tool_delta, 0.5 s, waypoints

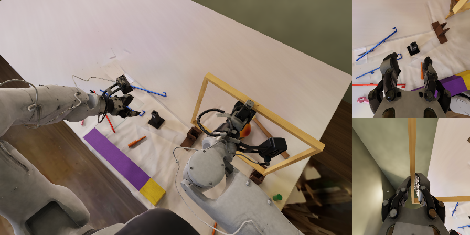R 204 441 302, 62 6 78, -10 100 0, 10. L -180 679 448, 64 66 39, 52 -1 -85, 62. Camera 868, 0 86 50, 100 0 0

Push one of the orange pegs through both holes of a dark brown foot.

R487558500501498491490 L499448465496492505501
